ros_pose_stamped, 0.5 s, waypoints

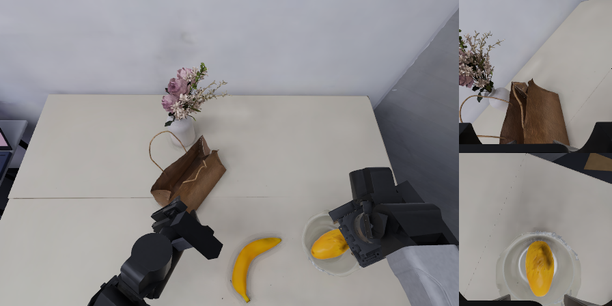R 250 -263 149, 17 -33 -93, -92 -39 -2, 68. L 314 102 181, 86 -34 -37, -50 -65 -57, 46. Camera 150 -1 751, 47 0 -88, -1 -100 0
right_pose: {position: {x: 0.2503, y: -0.2632, z: 0.1487}, orientation: {x: 0.817, y: -0.544, z: 0.165, w: 0.094}}
right_gripper: {position: 0.0676}
left_pose: {position: {x: 0.3136, y: 0.1020, z: 0.1807}, orientation: {x: -0.720, y: 0.409, z: -0.554, w: 0.079}}
left_gripper: {position: 0.0456}

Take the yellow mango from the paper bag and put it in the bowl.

right_pose: {position: {x: 0.2536, y: -0.2636, z: 0.1544}, orientation: {x: 0.817, y: -0.545, z: 0.166, w: 0.090}}
left_pose: {position: {x: 0.3077, y: 0.1080, z: 0.2047}, orientation: {x: -0.707, y: 0.388, z: -0.584, w: 0.091}}
left_gripper: {position: 0.0453}
